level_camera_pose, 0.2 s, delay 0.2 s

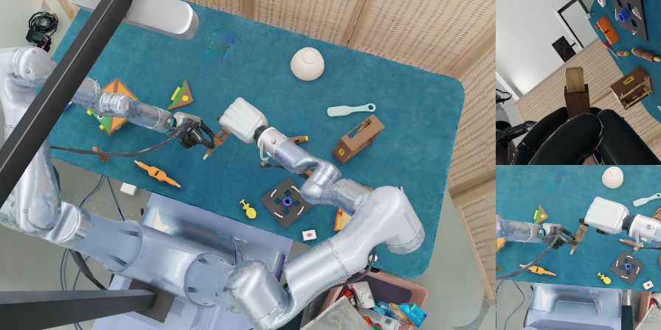R -32 950 390, -31 95 -4, -77 -23 60, 29, tips -21 90 118, -41 113 145, -39 76 93, -50 75 74, -64 75 60. L -90 1029 378, 90 12 -41, 15 81 57, 19, tips 10 96 116, 34 111 147, 30 72 85, 43 79 70, 57 75 56. Camera 1224, 0 95 30, 100 0 0
R492738348469595496423477560029t500500500i500500500m500500500r500500500l500500500 L477757344590512459515581557019t500500500i500500500m500500500r500500500l500500500

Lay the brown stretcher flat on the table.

R490741351469595496422477559033t500500499 L477757344590512459515581557000i500499500
